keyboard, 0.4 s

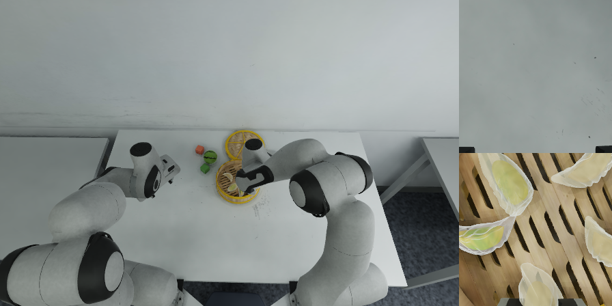R 78 1119 606, 0 100 -3, 0 3 100, 21. L -301 973 493, 0 100 0, 71 0 71, 78. Camera 1185, -2 83 56, 100 2 0

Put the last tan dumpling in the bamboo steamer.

R> z17
